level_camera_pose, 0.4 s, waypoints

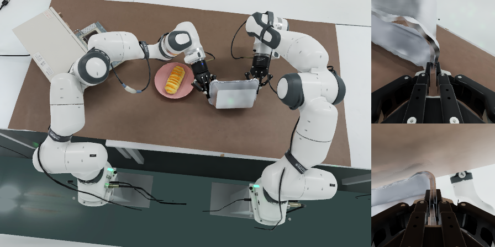R 348 1102 540, -13 38 -91, 95 -22 -23, 11. L 126 1108 520, 34 39 -86, -86 -23 -45, 11. Camera 1166, 1 95 32, 100 -1 0
R587775385487538409595478477011 L532777380534539414414477455011

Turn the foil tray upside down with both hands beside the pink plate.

R586776386487538409595478477010 L532777380534538414413477455010
